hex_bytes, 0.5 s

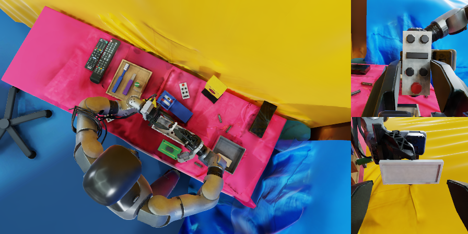R 10 968 83, -74 -23 63, 25 -97 -5, 79. L -23 961 104, 81 -25 -52, -56 -8 -83, 31. Camera 1131, 0 99 14, 100 0 0

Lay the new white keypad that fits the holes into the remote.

7FB7FC864800800800069800800800800800800FE4
